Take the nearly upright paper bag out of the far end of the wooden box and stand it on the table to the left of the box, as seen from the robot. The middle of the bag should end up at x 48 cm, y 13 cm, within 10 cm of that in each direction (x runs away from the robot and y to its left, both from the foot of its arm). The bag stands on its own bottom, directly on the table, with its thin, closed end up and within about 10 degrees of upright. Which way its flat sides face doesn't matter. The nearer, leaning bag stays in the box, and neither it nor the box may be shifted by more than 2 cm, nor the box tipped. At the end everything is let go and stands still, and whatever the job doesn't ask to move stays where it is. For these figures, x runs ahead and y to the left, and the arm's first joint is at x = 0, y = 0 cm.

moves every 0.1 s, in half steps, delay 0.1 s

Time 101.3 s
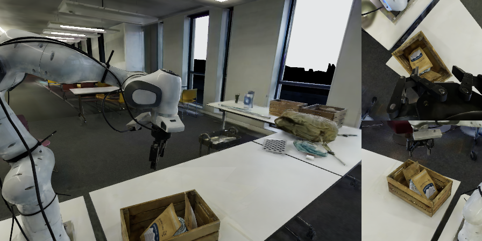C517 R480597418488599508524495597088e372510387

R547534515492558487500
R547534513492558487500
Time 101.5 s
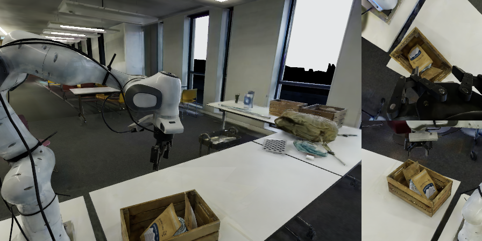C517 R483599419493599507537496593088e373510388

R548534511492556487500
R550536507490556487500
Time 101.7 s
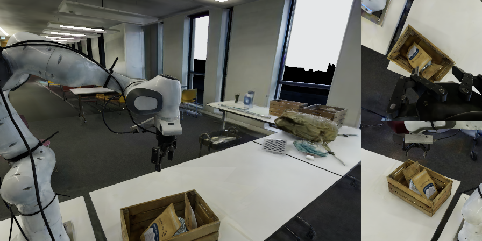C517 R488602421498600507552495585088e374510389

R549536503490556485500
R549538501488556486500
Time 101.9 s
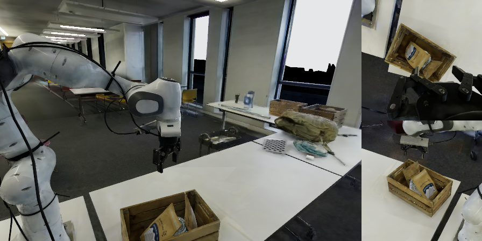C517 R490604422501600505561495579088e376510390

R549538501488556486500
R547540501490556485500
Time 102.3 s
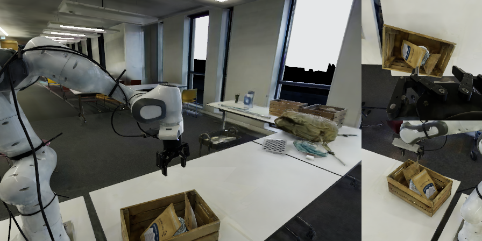C517 R497610423509600499580493560088e380509393

R544542499490556487500
R532532497493542491500
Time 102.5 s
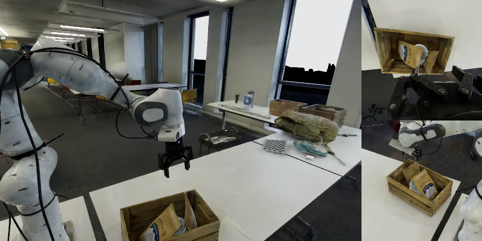C517 R500613424512599495587492549088e382509395

R530530495493536491500
R529524494495534491500
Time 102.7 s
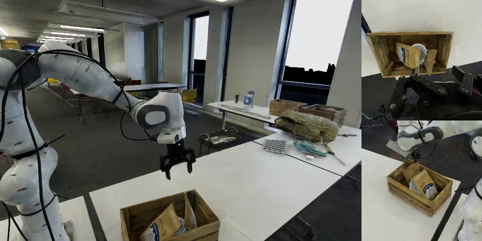C517 R502616424513599492591491539088e385510396

R527522494495532491500
R524518496495526493500
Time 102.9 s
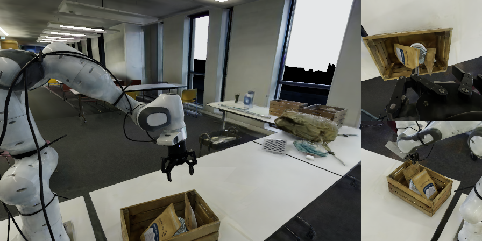C517 R503617424515598489594489532088e387510397

R522516497495520495500
R519514495495516495500
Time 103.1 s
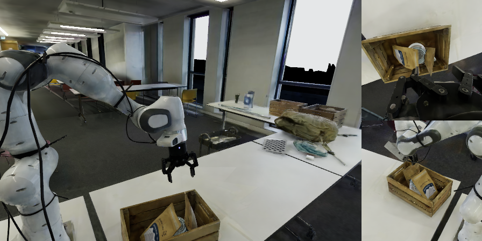C517 R504619424516598488596488526088e388510397

R519514495497514494500
R519516495497514494500
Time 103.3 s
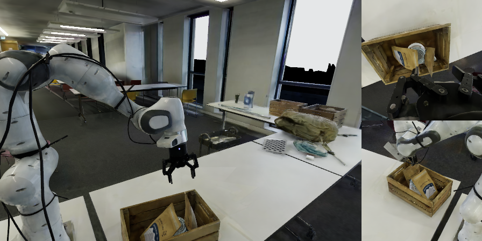C517 R505620424516598486596488523088e389510398

R519516495497512496500
R516512496497510496500
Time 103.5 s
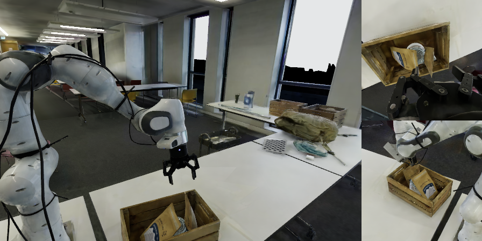C517 R505622423517598485597487520088e390510398

R514506496498506498500
R512500496
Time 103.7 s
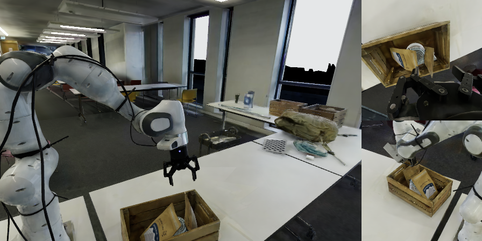C517 R506623423516597485597487519088e391510398

R512496496
R512496496
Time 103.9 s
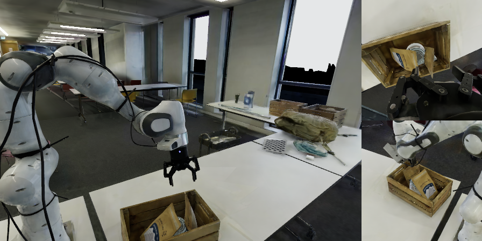C517 R506623423516597485597487519088e391510398

R512496496
R510498497
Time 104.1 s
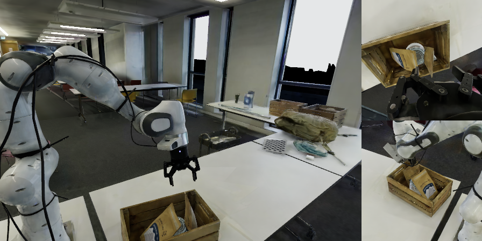C517 R506623423517597485597486518088e391510399

R506500497
hold
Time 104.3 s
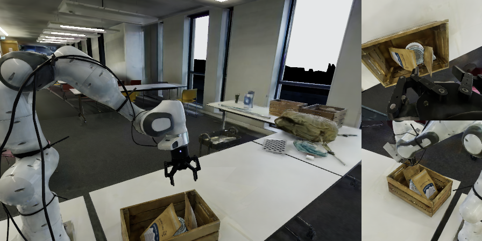C517 R507623423517597484597486518088e392511399

hold
hold
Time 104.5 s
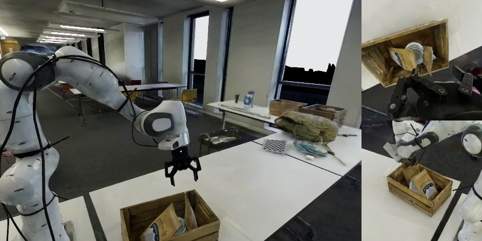C517 R507623423517597484597486518088e392511399

hold
hold
R505518491500502502460
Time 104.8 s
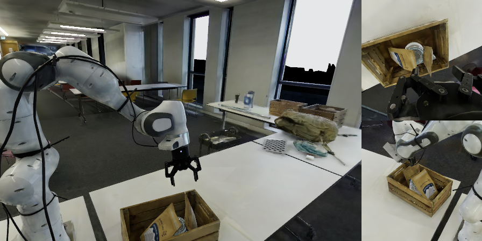C517 R507623423517597484597486518088e392511399

R509536482498502502460
R516562475499504504462
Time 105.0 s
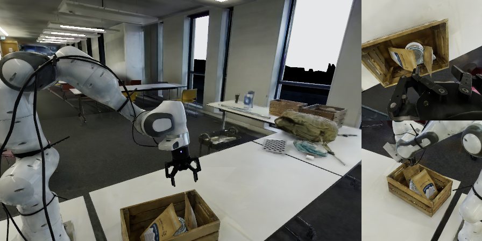C517 R507624422517597484598486517079e393511399

R520576475499504504472
R521572479501504504483
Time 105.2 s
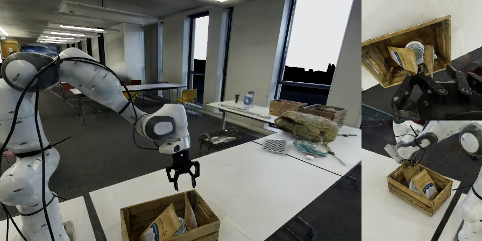C517 R508627420515597483598488516059e395511399

R520564483500504502493
R518552487
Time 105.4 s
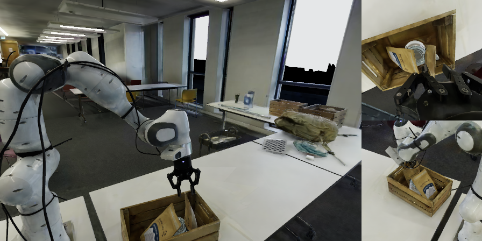C517 R509633419513598482598489515046e400512400

R517542489
R513534492
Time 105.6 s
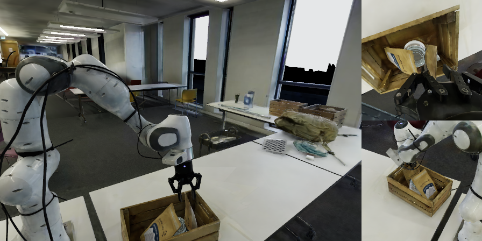C517 R510637418513598482598490515047e403513400

R511528492
R509520495
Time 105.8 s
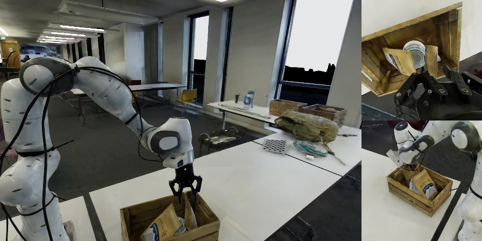C517 R510640417513598482598490514047e405514400

R509518495
R507516495
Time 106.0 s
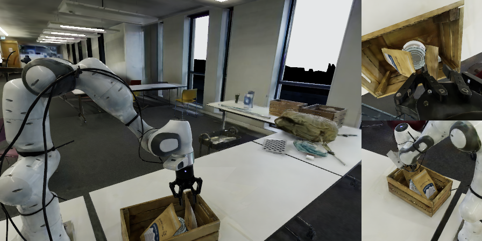C517 R510642417513598482598490514047e406514401

R507518493
R507520493
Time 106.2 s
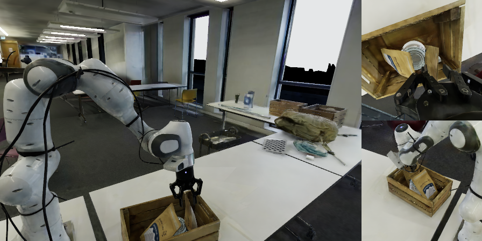C517 R511643417513598482598490514047e407515401

R507516493
R505510495
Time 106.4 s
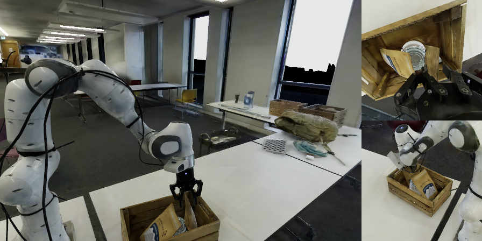C517 R511644417513598482598490514047e408515401

R506506497
R506502497
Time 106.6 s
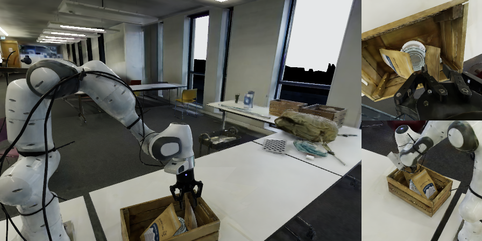C517 R511645417513598482598490514047e408515401

R506500497
R504500497
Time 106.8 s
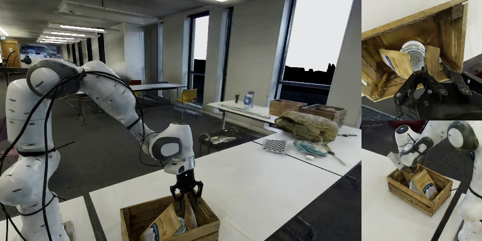C517 R511645416513598482598490514047e408515401

hold
hold
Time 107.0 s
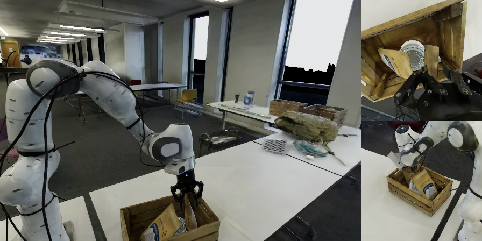C517 R512645416513598482598489514047e408515401

R496502503
R496502503
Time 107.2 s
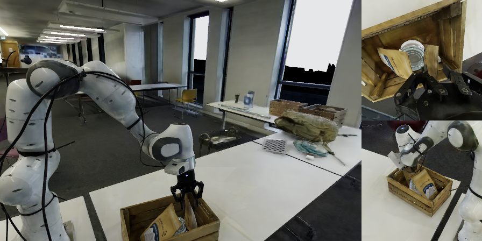C517 R512645416514597482598489514047e409515401

R496500503
hold
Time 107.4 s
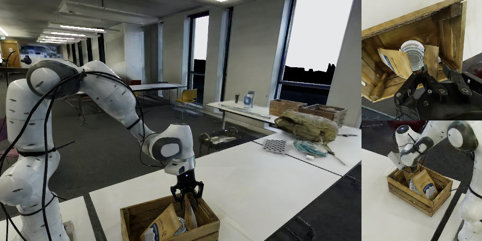C517 R512645416514597482598489514047e409515401

hold
hold
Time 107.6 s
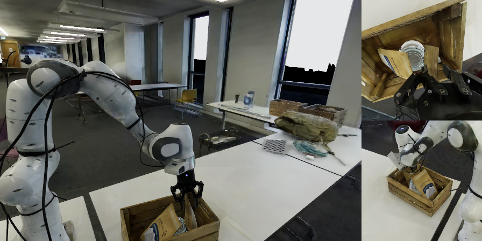C517 R512645416514597482598489514047e409515401

hold
R498500498500500500460
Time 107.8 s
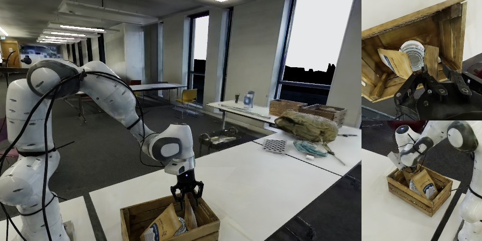C517 R512645416514597482598489514047e409515401

R498500500500500500460
R498500500500500500460
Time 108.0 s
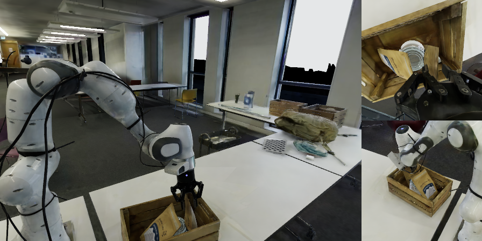C517 R512645416514597482598489514038e409515401

R498500500500500500468
R498500500500500500478
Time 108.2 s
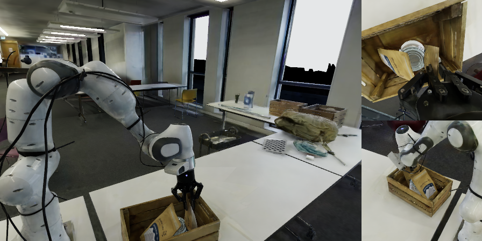C517 R512645416514597482598489514019e409515401

R498500500500500500485
R498500500500500500487
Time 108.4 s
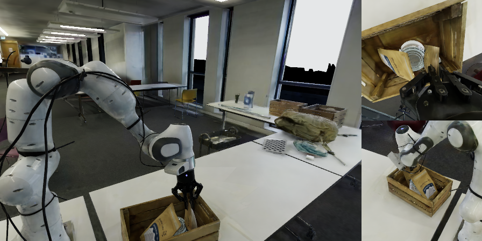C517 R512645416514597482598489514013e409515401

R498500500500500500488
R498498500500500500489
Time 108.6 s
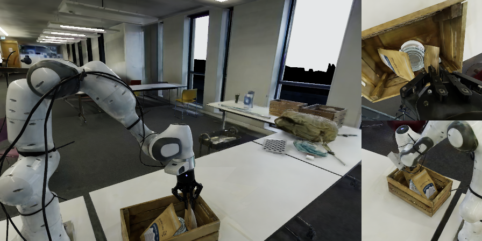C517 R512645416514597482598489514012e409515401

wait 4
R505484503
R511468508
R514440510
R518414511
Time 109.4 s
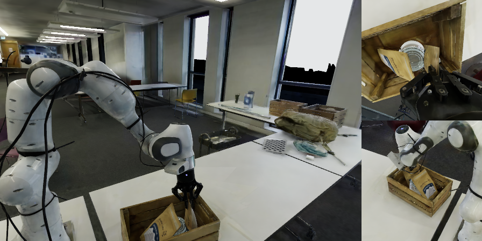C517 R512644417514597483598488515012e408515401

R511386508
R507368507
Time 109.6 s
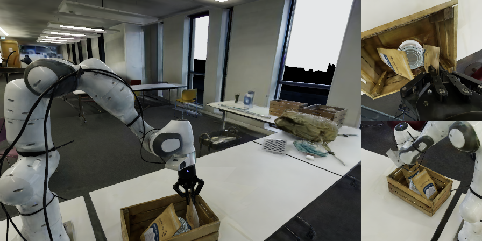C517 R514639417515597482598487514012e406514401

R498350510
R492340513
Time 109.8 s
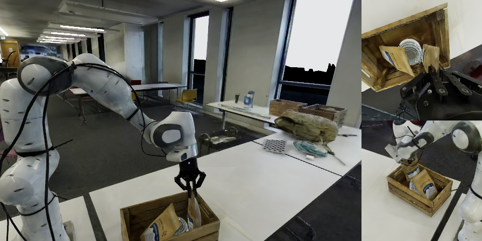C517 R515630417516597481598487514012e402513400

R470352541503496506490
R449366566505496505490
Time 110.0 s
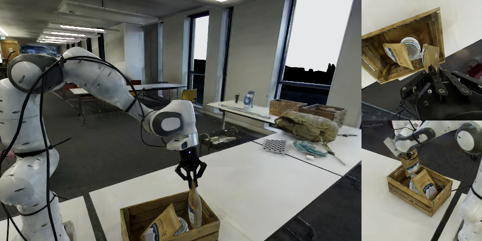C517 R515619418516597481598487513012e397512399

R436406583507496507490
R430438587509496507490
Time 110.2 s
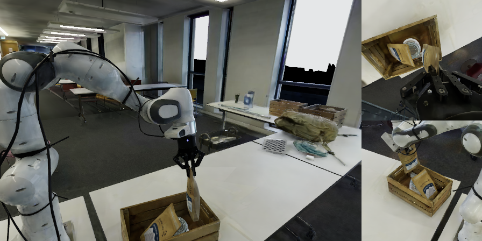C517 R512609422516597482598486514012e392511398

R432460583509498507490
R448478558507500505490
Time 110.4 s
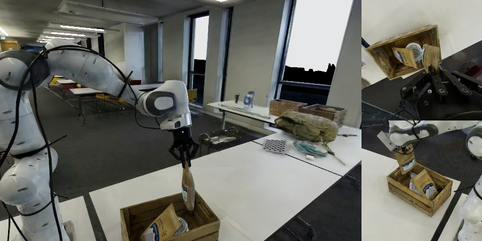C517 R507604429516597484598487516012e387510398

R446488557507502505490
R441492562507502505490
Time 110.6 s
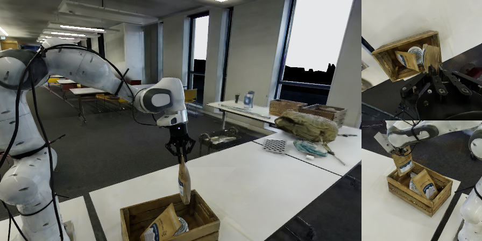C517 R504603434516598485598487516012e385510398

R432494571507502505490
R442492559507502505490
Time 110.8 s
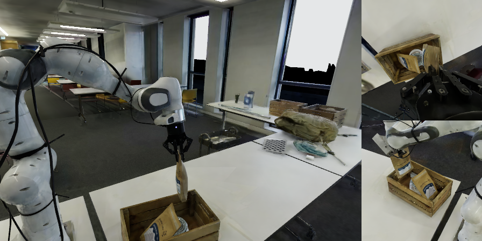C517 R501603438516598487598487516012e384510398

R440492560507502505490
R439490562507502505490
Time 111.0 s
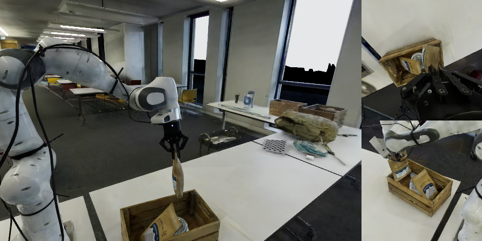C517 R497603444516598488598487516012e382510398

R432492571507502505490
R444492557507502505490
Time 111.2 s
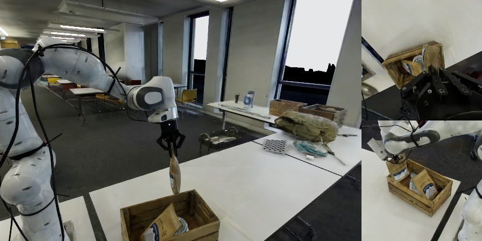C517 R493603448515598489598486516012e381509398

R442492559507502505490
R441492562507502505490
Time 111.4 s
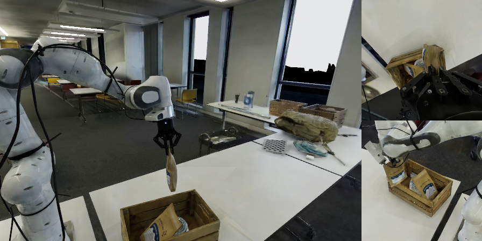C517 R489603453515598490598486516012e379509398

R434492571509502505490
R444492557507502503490
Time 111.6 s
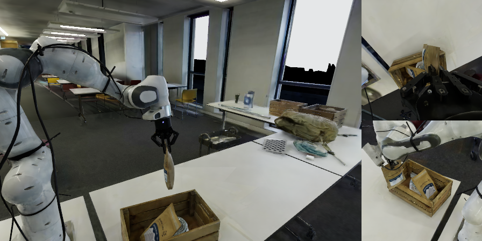C517 R486603457515599492598486516012e378509398

R442500559507502503490
R443506561507502503490
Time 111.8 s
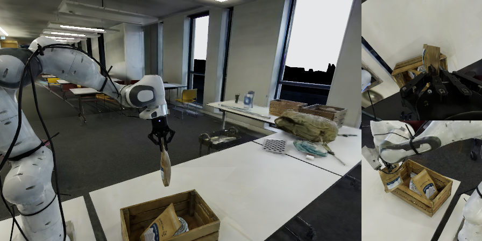C517 R482603462515599493598486516012e377509398

R438512572509502503490
R450510560509502503490
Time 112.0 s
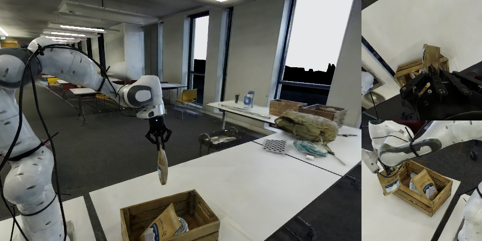C517 R478604466514599494598487516012e376510398

R454522558509502503490
R456534557510502502490
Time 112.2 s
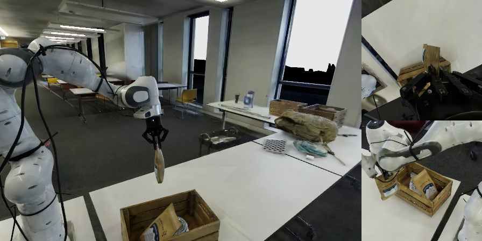C517 R474606471514599495598487516012e375510398

R453546564510500502490
R464538554509500503490
